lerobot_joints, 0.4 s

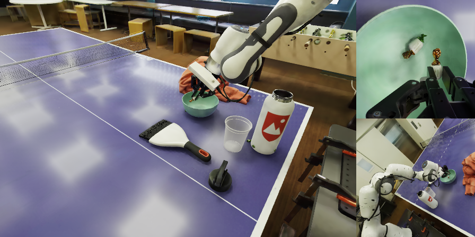R joints -21 50 11 -102 -13 175 89, 735 -95 71, 42 4 -90, 91 -5 42, 17. Camera 328 588 506, 48 -65 -58, -79 -61 2
{"j1.pos": -20.7, "j2.pos": 49.9, "j3.pos": 11.3, "j4.pos": -102.3, "j5.pos": -13.5, "j6.pos": 174.9, "j7.pos": 88.8, "grip.pos": 19}

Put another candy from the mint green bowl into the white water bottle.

{"j1.pos": -26.3, "j2.pos": 18.1, "j3.pos": 17.3, "j4.pos": -128.3, "j5.pos": -7.4, "j6.pos": 158.1, "j7.pos": 86.6, "grip.pos": 0}
